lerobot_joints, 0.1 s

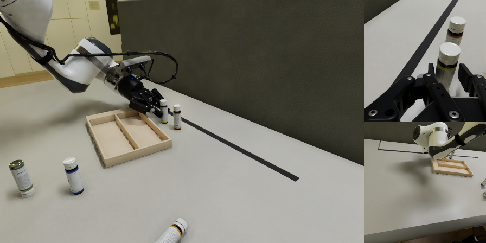R joints 9 74 19 -62 -87 103 -49, 761 44 39, 33 -83 -45, -93 -37 0, 38. Camera 385 -513 334, 57 69 -44, 77 -64 -1
{"j1.pos": 8.9, "j2.pos": 73.9, "j3.pos": 18.9, "j4.pos": -61.6, "j5.pos": -87.3, "j6.pos": 102.7, "j7.pos": -49.4, "grip.pos": 43}

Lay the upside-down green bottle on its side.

{"j1.pos": 10.1, "j2.pos": 71.8, "j3.pos": 19.8, "j4.pos": -63.1, "j5.pos": -86.1, "j6.pos": 100.5, "j7.pos": -49.1, "grip.pos": 64}
